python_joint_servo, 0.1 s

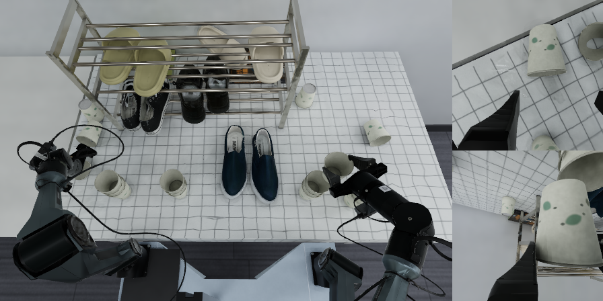R joints -33 50 -41 49 59 103, 245 -284 241, 74 30 -59, -45 88 -12, 72. L joints 33 85 -51 9 37 -40, 257 505 105, 25 31 -92, 90 -42 10, 98. Camera 1 -4 869, 41 3 -91, 4 -100 -2
right.servo_j([-0.573, 0.874, -0.722, 0.853, 1.025, 1.801])
right.gripper.move(0.072)
left.servo_j([0.583, 1.484, -0.885, 0.162, 0.649, -0.690])
left.gripper.move(0.098)

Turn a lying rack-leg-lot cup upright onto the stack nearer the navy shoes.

right.servo_j([-0.566, 0.819, -0.680, 0.904, 1.001, 1.851])
right.gripper.move(0.070)
left.servo_j([0.596, 1.521, -0.906, 0.173, 0.626, -0.716])
left.gripper.move(0.099)
